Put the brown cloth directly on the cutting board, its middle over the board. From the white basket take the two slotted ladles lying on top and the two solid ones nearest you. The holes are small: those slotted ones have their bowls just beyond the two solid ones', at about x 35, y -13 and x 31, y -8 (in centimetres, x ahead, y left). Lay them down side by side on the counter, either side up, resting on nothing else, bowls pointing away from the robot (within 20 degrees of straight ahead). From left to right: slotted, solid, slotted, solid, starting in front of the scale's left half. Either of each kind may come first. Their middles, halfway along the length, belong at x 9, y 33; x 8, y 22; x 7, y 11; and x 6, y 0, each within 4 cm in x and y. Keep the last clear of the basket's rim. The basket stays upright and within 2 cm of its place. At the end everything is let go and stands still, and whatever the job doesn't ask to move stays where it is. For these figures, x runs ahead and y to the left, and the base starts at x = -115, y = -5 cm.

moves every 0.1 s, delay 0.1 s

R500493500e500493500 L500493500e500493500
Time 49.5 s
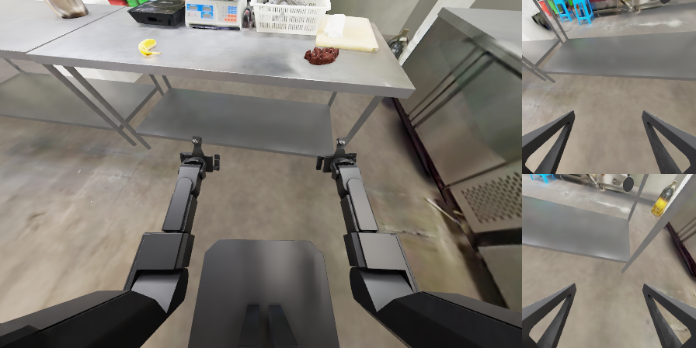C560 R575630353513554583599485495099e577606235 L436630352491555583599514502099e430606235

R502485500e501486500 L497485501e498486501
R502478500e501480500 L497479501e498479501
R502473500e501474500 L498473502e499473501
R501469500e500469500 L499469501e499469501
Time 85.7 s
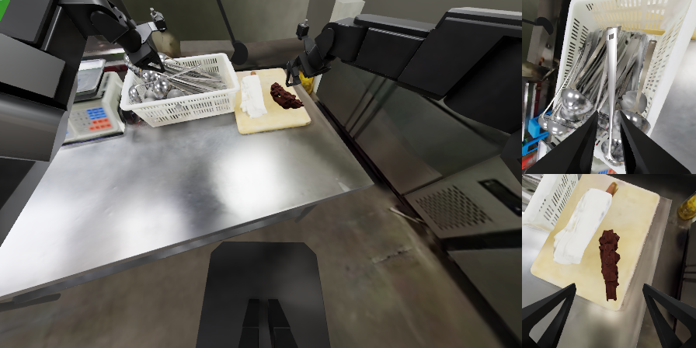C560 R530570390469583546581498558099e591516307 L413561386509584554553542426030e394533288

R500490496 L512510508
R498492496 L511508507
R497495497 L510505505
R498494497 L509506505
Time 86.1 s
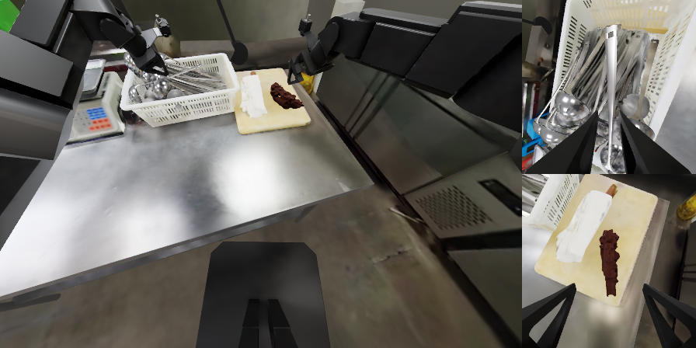C560 R531568389469583546581498558099e593514306 L413564388509584553553541426030e396532290

R499493496 L510507506
R499492496 L510508506
R498494498 L511505505
R497497499 L510502504
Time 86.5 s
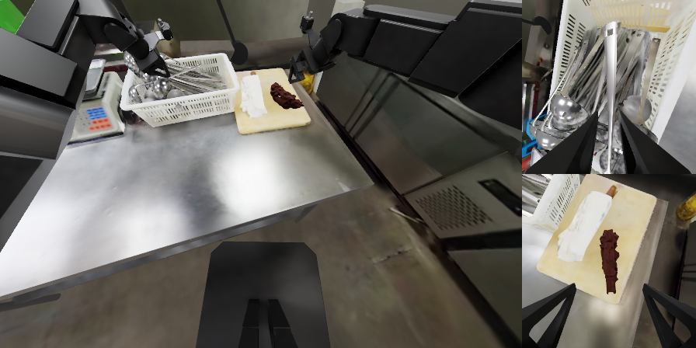C560 R532566388469583546581498558099e595514305 L414566389509584553552541426030e396532290

R497498499 L509500503
R497498499 L509501503
R497498499 L510501503
R497498499 L509501503
R497498499 L510501503
R497498499 L509501503
R497498499 L510502503
R498499499 L510501503
R498500499 L510502503
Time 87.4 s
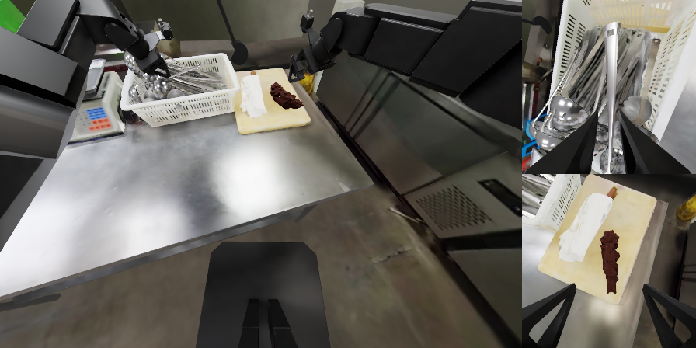C560 R531566388468583547581498558099e595514305 L414566389509584553553541426030e397532291

L510502503
L510502503
L510501503
L510501503
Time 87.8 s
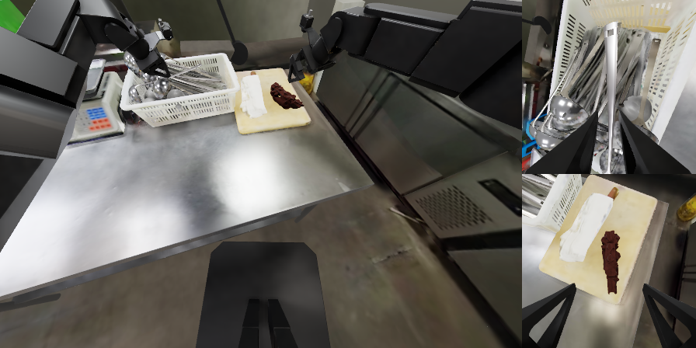C560 R531566388468583546581499559099e595514305 L414566389509584553553541426030e397532291

L508501502
L505500501
L504500501
L505500501
L508504504
L511507506499502499500
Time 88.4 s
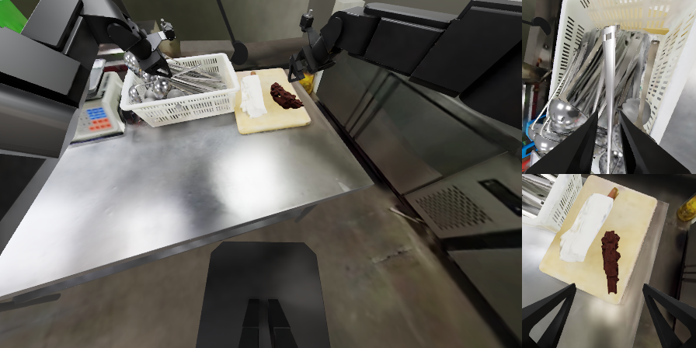C560 R531566388468582546581499559099e595514305 L415566390510584553552541425030e398532291

L512510507
L512509507
L509510507
L507511506
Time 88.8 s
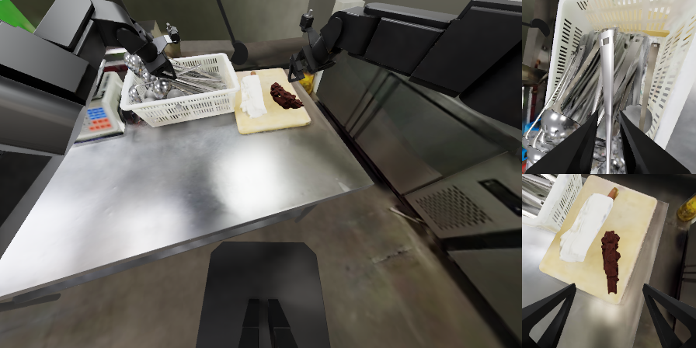C560 R531566388468582547581499559099e595514305 L417569392511584553551541424030e400532293

L506509506
L506508506
L505506504499500500470
L505505501499500500470
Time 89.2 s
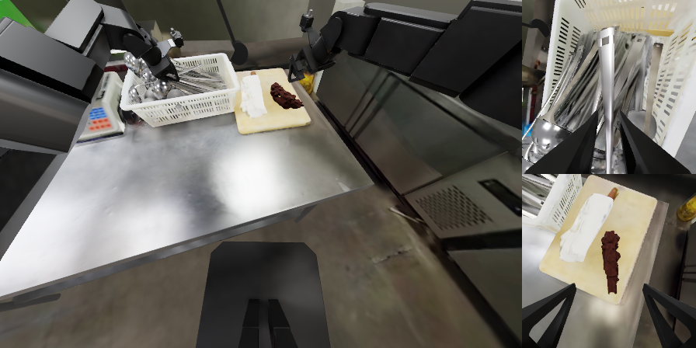C560 R531566388468582547581499559099e595514305 L418572394511584553551541424023e402531295

L505502501499501499484
L505502501500501499488
L504502501500500500488
L505502500499501500488
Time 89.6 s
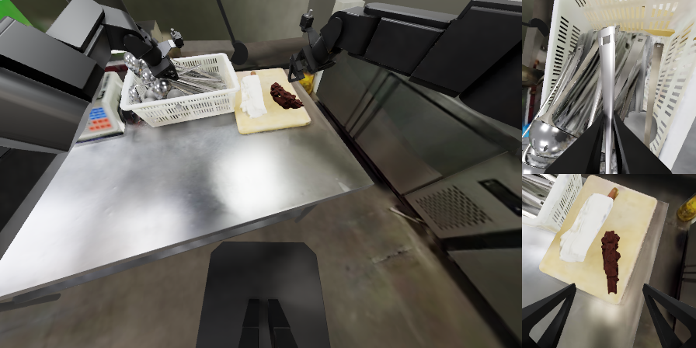C560 R531566388468582547581499559099e595514305 L418572394511584553552540424013e402531295

L506494499
L506485499
L506477498
L505472496
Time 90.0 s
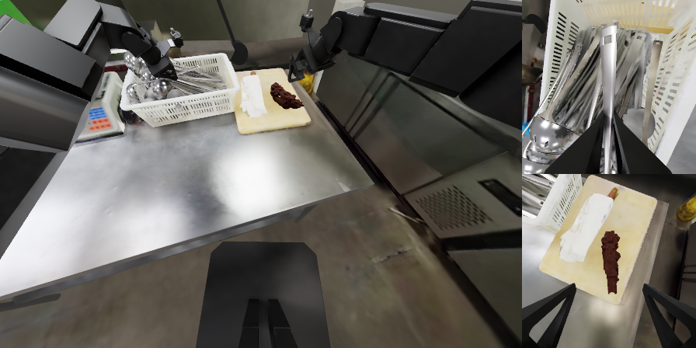C560 R531566388468582547581499559099e595514305 L417571393510586550552539424013e402530295

L503475494505505504490
L499479492507509508490
L490484484507511512490
L487486480506511514490
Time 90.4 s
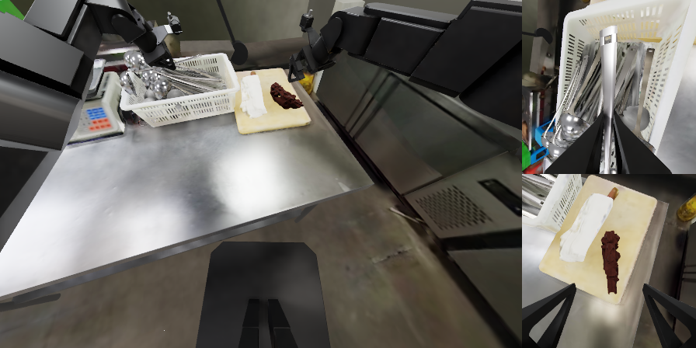C560 R531566388468582547581499559099e595514305 L420561391510583555543546422013e399530293

L489488477506512515490
L493489477507513515490
L494490479506513513490
L494492481505511512490
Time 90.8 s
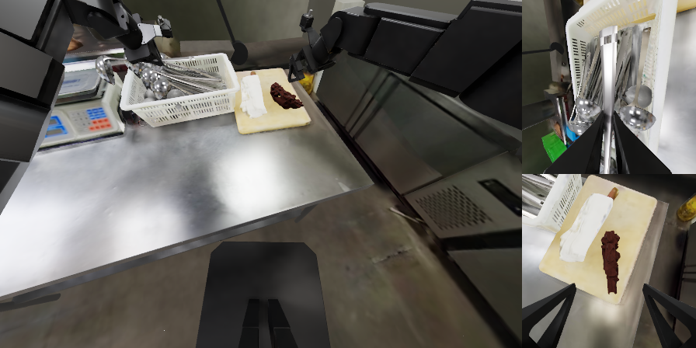C560 R531566388468582547581499559099e595514305 L415555384504579561520559422013e391529286

L495494485504508510490
L497495486503507508490
L498499489502505506490
L497501492501503504490
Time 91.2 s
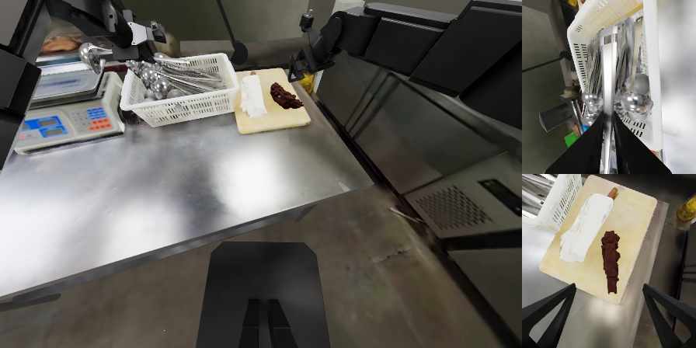C560 R531566388468582547581499559099e595514305 L414552379501576565505565424013e386527281

L498503495
L498504496
L498504497
L497504497
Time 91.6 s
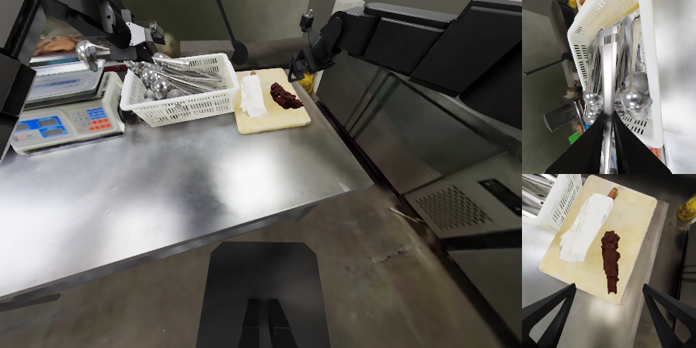C560 R531566388468582547581499559099e595514305 L414551378501575566502566425013e385527280

L497504497
L497504497
L497504497
L497504497
L498507489499503501490
L500511481499505502490
L499515470498508503490
L503517464498510503490
L502512472499508503490
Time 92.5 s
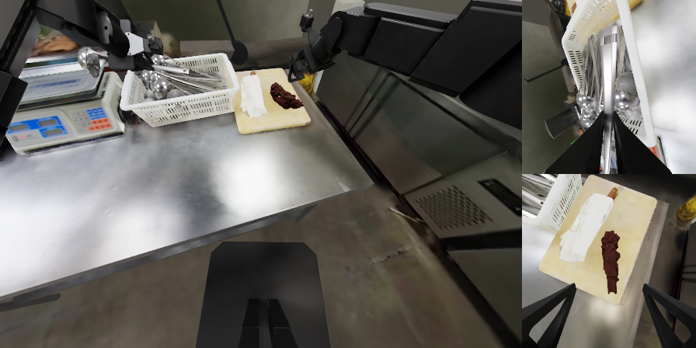C560 R531566388468582547581499559099e595514305 L414555371505576565495565424013e382528275

L504512471499509503490
L507513468499510503490
L504518461498511504490
L500513473499507503490e487493478
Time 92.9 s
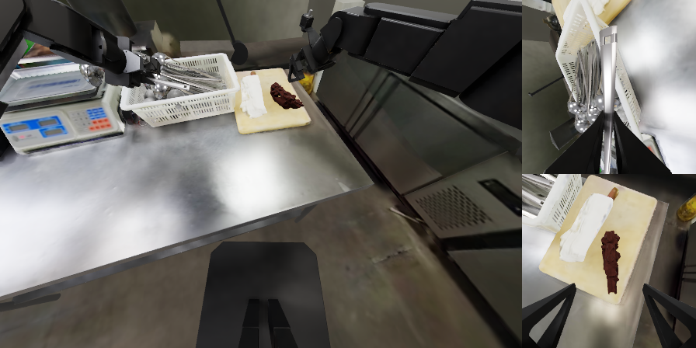C560 R531566388468582547581499559099e595514305 L417559360512577562484564425013e377529267

L502511473499508503490e488492479
L505513467498510503490
L505513462499511503490
L502513472499507503490
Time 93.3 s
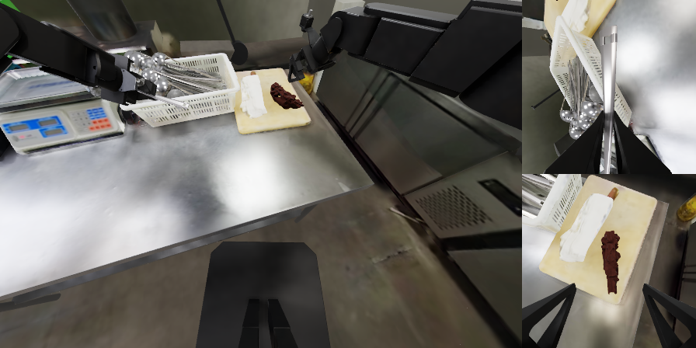C560 R531566388468582547581499559099e595514305 L418564349518579559473562426013e372527259

L503512472499507503490
L507513469499510502490
L505518459498512503490
L501513471498507503490
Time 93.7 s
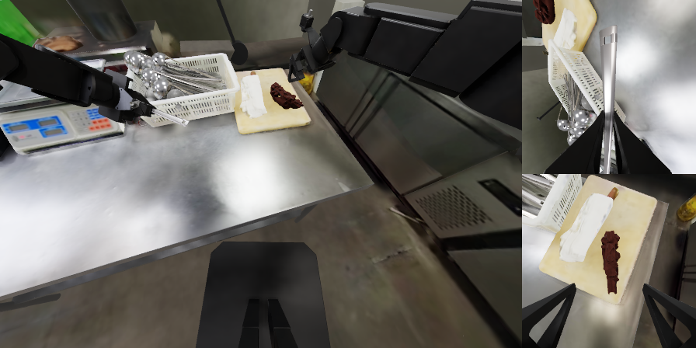C560 R531566388468582547581499559099e595514305 L420568338523579556463561430013e369525251

L503513471498508503490
L506515469498512502490
L503520459497513504490
L500521461497514505490
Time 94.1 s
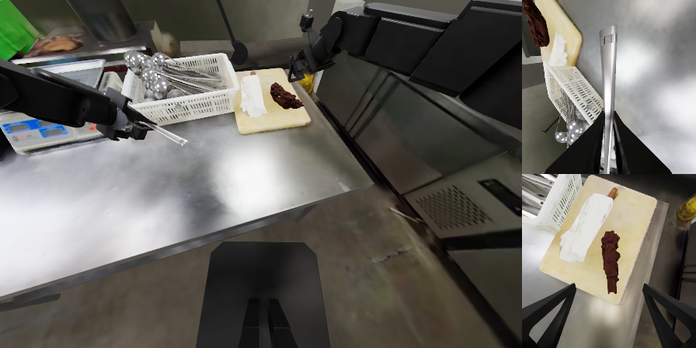C560 R531566388468582547581499559099e595514305 L421573328529581552452559435013e367522243

L501522461497517504490
L501518472497511502490
L495519476494511502490
L494521480494516502490
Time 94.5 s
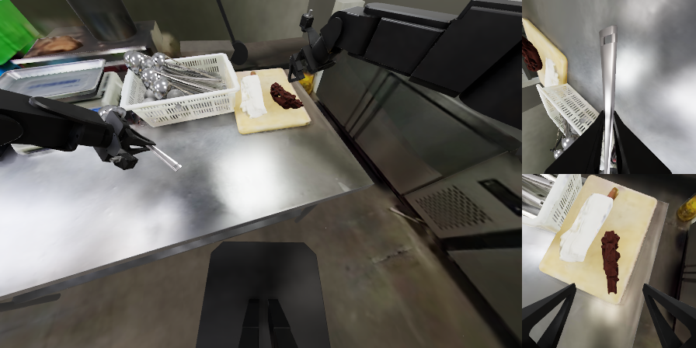C560 R531566388468582547581499559099e595514305 L421580316535583543438555444013e365517236

L485526485492516503490
L477528493491515503490
L474524505492513502490
L475524510493513503490
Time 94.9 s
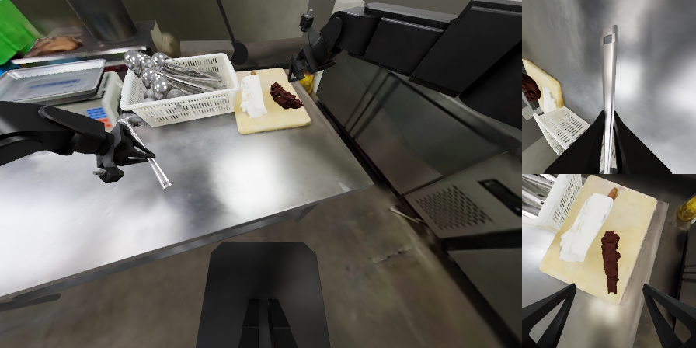C560 R531566388468582547581499559099e595514305 L417588311541588525423548459013e365517237

L484522511494512501490
L490517512496510500490
L490515511498506501490
L492515509499502501490
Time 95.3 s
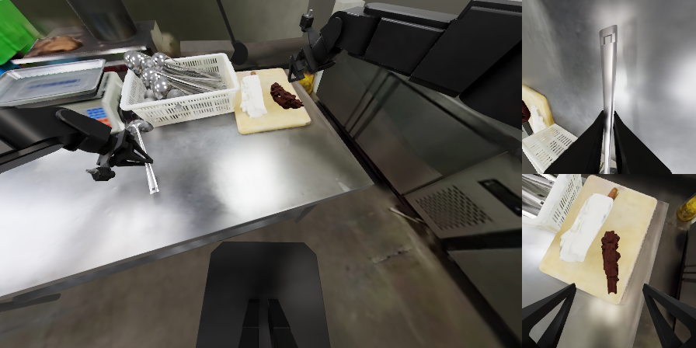C560 R531566388468582547581499559099e595514305 L410596313543590510415544469013e366520241

L497511506
L500510503
L501512502
L502513502
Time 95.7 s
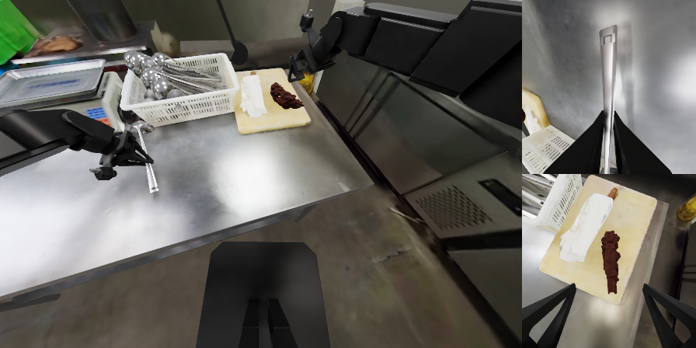C560 R531566388468582547581499559099e595514305 L408599315542590510415543470013e367522243

L503513500
L502512499
L501512499
L502512500
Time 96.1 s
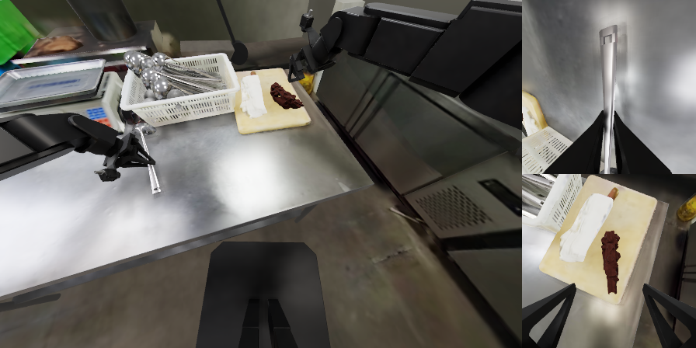C560 R531566388468582547581499559099e595514305 L408601315542590510415543470013e367523244

L503513499
L503510499499501499514
L502507499499501500514
L502505500499500500513
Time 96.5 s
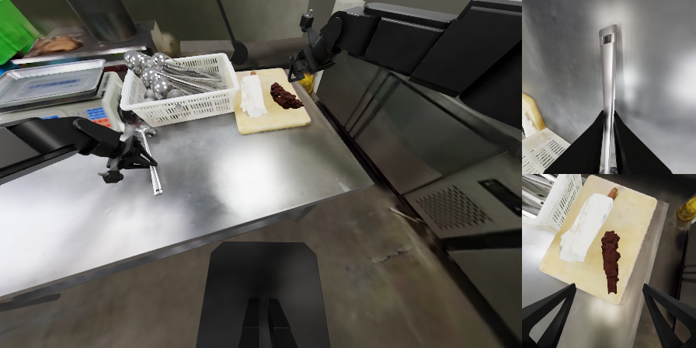C560 R531566388468582547581499559099e595514305 L408603315542590510415543471018e367524245

L503504500
L504504500
L503504500
L503504500
L503504500
L503504500
L504504500
L503504499
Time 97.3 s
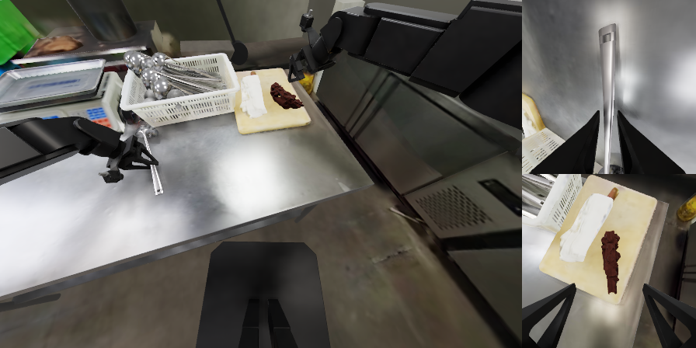C560 R531566388468582547581499559099e595514305 L408604316542590510415543471025e367524245

L502503499
L500502499
L501502499
L501502499
L501502499
L501502499
L501502499
hold
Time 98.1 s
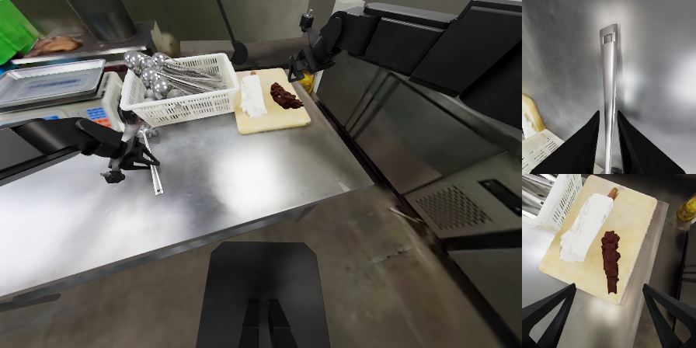C560 R531566388468582547581499559099e595514305 L409604316543590509415543471025e367525245

hold
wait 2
L496491499
L492483498
L489473500502498500500
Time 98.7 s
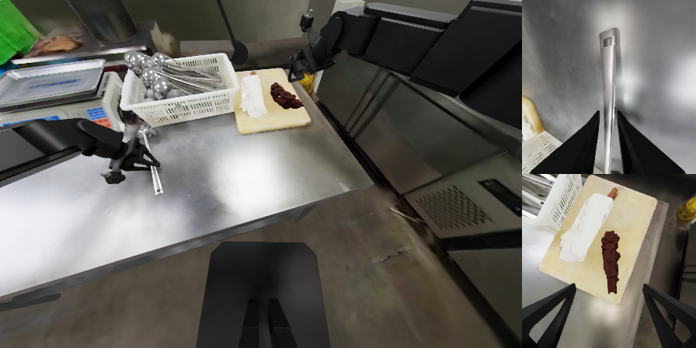C560 R531566388468582547581499559099e595514305 L409605315543590507415543471025e367524245

L488466503504496501500
L492457509509492500500
L502455514513489499500
L507454517514488499500
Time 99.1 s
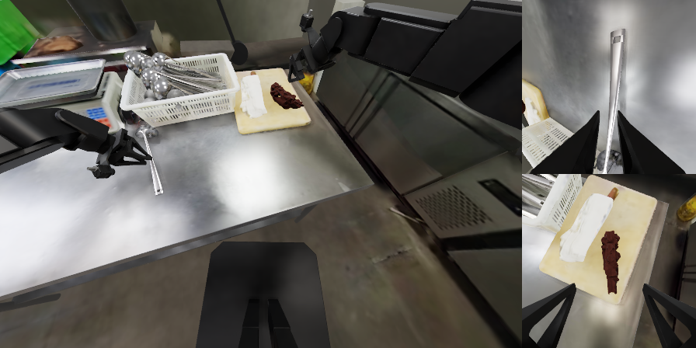C560 R531566388468582547581499559099e595514305 L407596317543589516418546464025e366521242

L510453520515487498500
L510455527515486500500
L511457530513486500500
L515462533512488499500
